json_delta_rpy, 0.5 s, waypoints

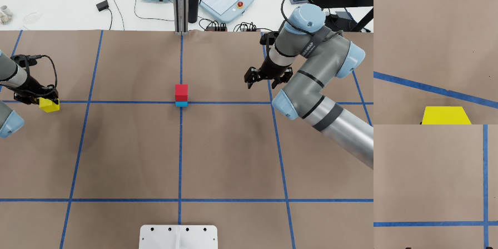R 601 -310 130, 0 0 -100, -1 -100 0, 88. L 569 523 57, 0 0 -100, 24 -97 0, 51. Camera 195 -24 800, 35 -1 -94, 0 -100 1

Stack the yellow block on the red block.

{"left": {"position": {"x": 5.9, "y": -109.7, "z": 120.5}, "rotation": {"roll": 0.1, "pitch": 0.1, "yaw": -4.1}, "grip": 0.12}}
